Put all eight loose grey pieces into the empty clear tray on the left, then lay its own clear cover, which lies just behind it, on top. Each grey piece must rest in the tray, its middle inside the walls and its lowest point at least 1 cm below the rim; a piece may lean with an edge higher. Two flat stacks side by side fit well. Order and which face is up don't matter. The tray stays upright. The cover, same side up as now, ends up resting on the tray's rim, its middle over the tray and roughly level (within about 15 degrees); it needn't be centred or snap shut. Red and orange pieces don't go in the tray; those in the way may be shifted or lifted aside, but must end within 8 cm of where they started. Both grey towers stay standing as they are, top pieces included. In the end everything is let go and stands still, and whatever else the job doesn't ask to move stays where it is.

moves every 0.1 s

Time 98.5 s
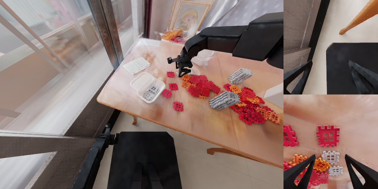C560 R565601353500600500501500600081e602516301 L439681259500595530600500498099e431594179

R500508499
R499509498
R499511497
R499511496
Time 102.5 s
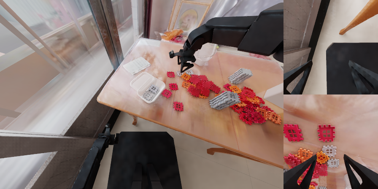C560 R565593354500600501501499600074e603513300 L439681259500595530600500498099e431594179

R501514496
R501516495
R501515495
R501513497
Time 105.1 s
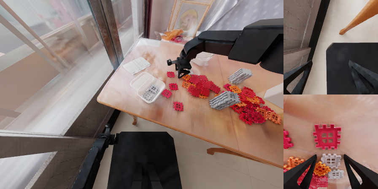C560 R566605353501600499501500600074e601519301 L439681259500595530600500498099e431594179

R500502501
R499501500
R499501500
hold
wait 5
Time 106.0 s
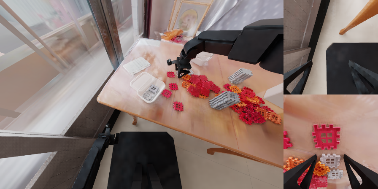C560 R565605353501600500501500600074e601519301 L439681259500595530600500498099e431594179

R500501499500500501466
R500501499500500500466
R502501498499500499479
R501501498499500500489
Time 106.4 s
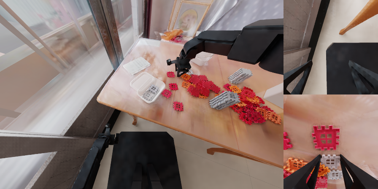C560 R565605354501600500501500600052e601519301 L439681259500595530600500498099e431594179

R501501499500500500489
R502501499500500500489
R500490499
R499479499
R492478502
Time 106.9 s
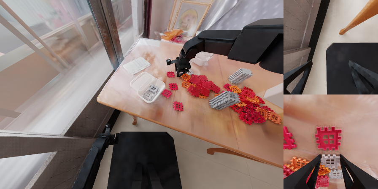C560 R564603353501600498501502600052e601519301 L439681259500595530600500498099e431594179

R488481506
R485486507
R480488506
R482478506501495500490
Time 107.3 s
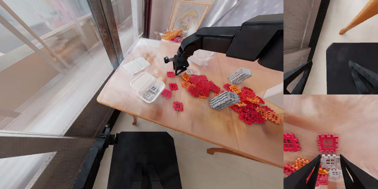C560 R559600353501600498500502600052e599517302 L439681259500595530600500498099e431594179

R490469507502493500490
R496463509503488501490
R495463507502483501490
R496475509503490500490
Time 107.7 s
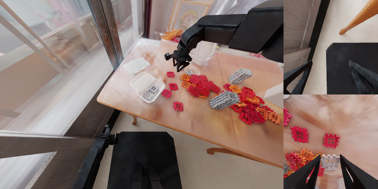C560 R558592353501600497482503598052e597512303 L439681259500595530600500498099e431594179

R494482510504498501490
R498489507
R499490505
R499490505
R499490505
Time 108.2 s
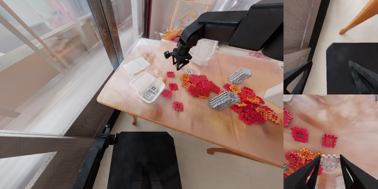C560 R557590354501600498481502598052e596511303 L439681259500595530600500498099e431594179

R499491504
R499494503
R500498501
hold
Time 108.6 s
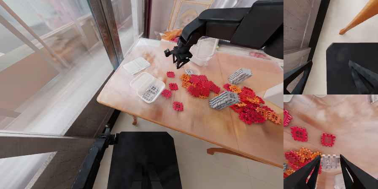C560 R557588355500600500481500598052e596510303 L439681259500595530600500498099e431594179

hold
hold
R490499489500496500490
R479499478500491500490
R471499470499487501490
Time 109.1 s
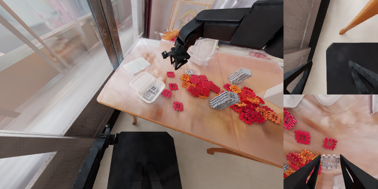C560 R551588351501600501474499596052e597510303 L439681259500595530600500498099e431594179

R472500469498487501490
R474500470499488500490
R473499470499488500490
R472499468498487501490
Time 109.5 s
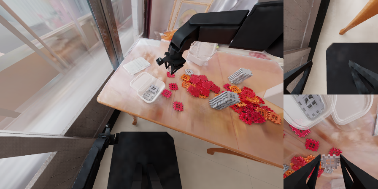C560 R542588341501600501460500591052e596510303 L439681259500595530600500498099e431594179

R470500468498487501490
R469501468499487500490
R469501468499487500490
R470500467498487501490
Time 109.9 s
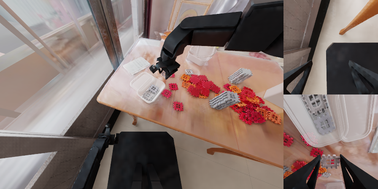C560 R532588332501600501447499585052e593510305 L439681259500595530600500498099e431594179

R471501468498487500490
R471502467498487500490
R470503466498486500490e482507508
R473503468498487500490
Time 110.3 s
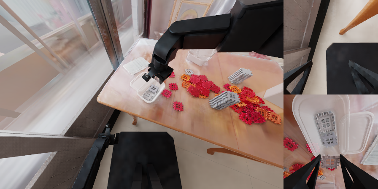C560 R521587321501600503432499574052e587510307 L439681259500595530600500498099e431594179

R482504477497492501490
R489512484497492501490
R493518489497492500490
R492521488497492500490
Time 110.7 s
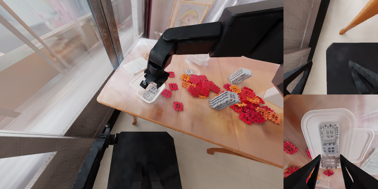C560 R517591316501600501424500565052e584514309 L439681259500595530600500498099e431594179

R493516492499494500490
R496512497
R498511498
R498512498
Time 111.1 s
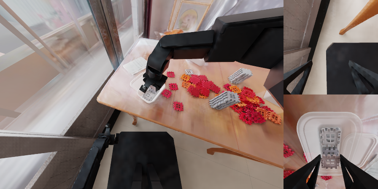C560 R516595315501600501422500562052e583518309 L439681259500595530600500498099e431594179

R498511498
R498511498
R498511498
R498510498
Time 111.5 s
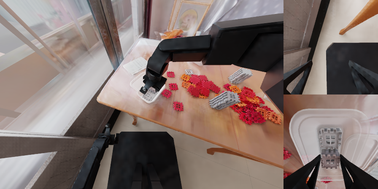C560 R516598315501600501422500562052e583521309 L439681259500595530600500498099e431594179

R498507498
R497503499
R498503499
R498503498
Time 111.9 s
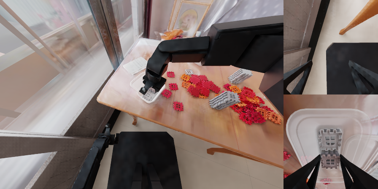C560 R516599315501600501422500562052e582522309 L439681259500595530600500498099e431594179

R499503498
R499501499
hold
hold
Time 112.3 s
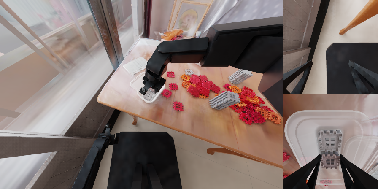C560 R515599315501600500422500562052e582522309 L439681259500595530600500498099e431594179

hold
hold
R500500499499500500514
R500500499499500500510
R500500500500500500507
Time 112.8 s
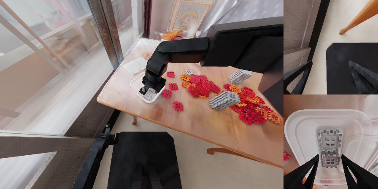C560 R515599315501600500422500562061e582522309 L439681259500595530600500498099e431594179

hold
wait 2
R500489500
R500477501
R500468504
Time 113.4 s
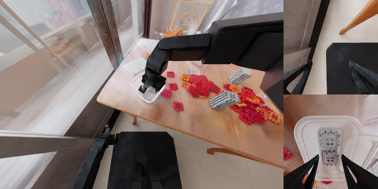C560 R515595315499600498422501563061e582519309 L439681259500595530600500498099e431594179

R500466505
R515481509501496499514
R528492515501492499514
R533496521501495500508
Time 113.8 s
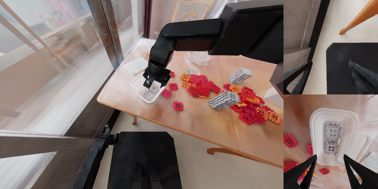C560 R520588318501600499416501554074e585514308 L439681259500595530600500498099e431594179

R535495525500498501500
R535496524500497501500
R532497523500497502500
R533498522500497502500e521484490
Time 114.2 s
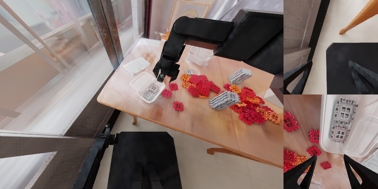C560 R532589327500600498412500548074e594518305 L439681259500595530600500498099e431594179

R534493519500494501500
R535490517502492499500
R533498510500493500500
R542500517502492495500e504451491
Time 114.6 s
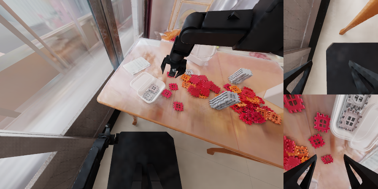C560 R542588334496600499407497537074e598508302 L439681259500595530600500498099e431594179

R543498518501494496500e505459490
R545499521502495496500
R544500521501496498500
R545500521501497498500
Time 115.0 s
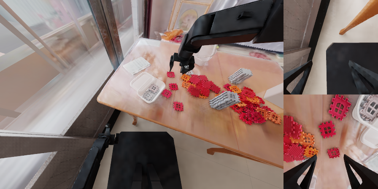C560 R555588341498600499403498525074e599498299 L439681259500595530600500498099e431594179

R544498522501497498500
R544498523501496498500e517503491
R544499523502497498500e520509490
R540502520501498501500
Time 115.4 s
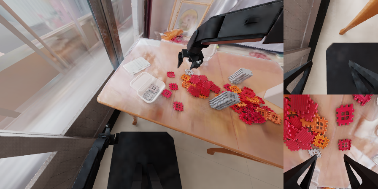C560 R568588349499600499401499515074e604498297 L439681259500595530600500498099e431594179

R539503519500496500500
R542501521500496498500
R543509519501496498500e516520494
R538515516501497498500e517526495
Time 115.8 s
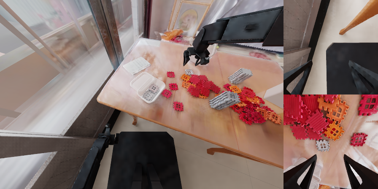C560 R580590356501600500400501502074e606501296 L439681259500595530600500498099e431594179

R527520508499498502500
R521511509501498500500
R515506507502499500500
R510509503501498499500
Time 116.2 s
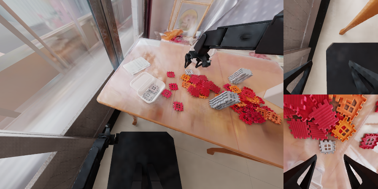C560 R585596359500600499400499497074e608508296 L439681259500595530600500498099e431594179

R507513499e507516497
R507511500500499499500e507515497
R503508500500499502500
R509504501
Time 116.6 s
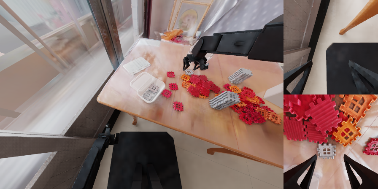C560 R585600358500600498400500493074e608512296 L439681259500595530600500498099e431594179

R509504502501500500500
R507507500501499500500
R507505500
R506501500
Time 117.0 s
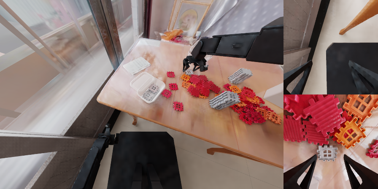C560 R585603358500600499400499492074e608514296 L439681259500595530600500498099e431594179

R506499501
R506498501
R506498501
R505498500
R505499500
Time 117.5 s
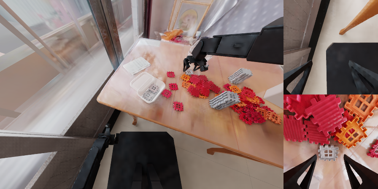C560 R586603358500600499400500492074e609514296 L439681259500595530600500498099e431594179

R503499500
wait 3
R500501500
R501504500
R501505500
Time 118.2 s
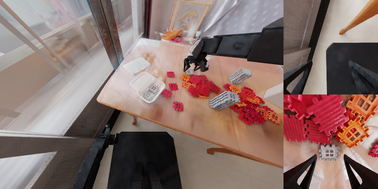C560 R587603359500600500400500493074e609514296 L439681259500595530600500498099e431594179

R500507499
R499506499
R498505500
R498503500499499500471
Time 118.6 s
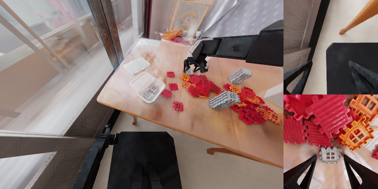C560 R587605358500600500400500493068e609515296 L439681259500595530600500498099e431594179

R498502500500499500471
R497502500500499500484
R495502499499499500494
R495502499499499500494
